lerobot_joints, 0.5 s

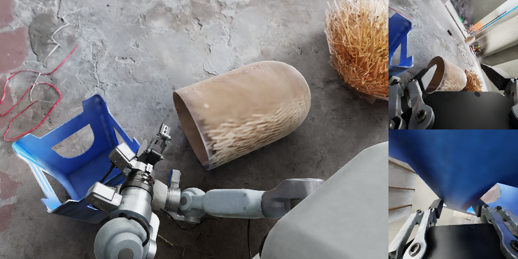R joints -47 85 -24 48 98 5 -49, 503 162 251, 66 71 23, 30 3 -95, 60. L joints 60 -59 -5 -132 -97 23 -38, 444 -36 491, 67 -68 -31, -20 -57 80, 101. Camera 107 105 1201, 35 -27 -90, -61 -79 0
{"right_j1.pos": -46.7, "right_j2.pos": 84.7, "right_j3.pos": -24.3, "right_j4.pos": 48.5, "right_j5.pos": 97.8, "right_j6.pos": 4.5, "right_j7.pos": -49.2, "right_grip.pos": 59, "left_j1.pos": 60.1, "left_j2.pos": -58.8, "left_j3.pos": -4.7, "left_j4.pos": -131.6, "left_j5.pos": -96.6, "left_j6.pos": 23.1, "left_j7.pos": -37.6, "left_grip.pos": 100}

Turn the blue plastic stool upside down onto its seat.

{"right_j1.pos": -47.2, "right_j2.pos": 84.3, "right_j3.pos": -24.4, "right_j4.pos": 48.5, "right_j5.pos": 98.0, "right_j6.pos": 4.4, "right_j7.pos": -47.5, "right_grip.pos": 20, "left_j1.pos": 60.1, "left_j2.pos": -58.8, "left_j3.pos": -4.7, "left_j4.pos": -131.6, "left_j5.pos": -96.6, "left_j6.pos": 23.1, "left_j7.pos": -37.6, "left_grip.pos": 100}
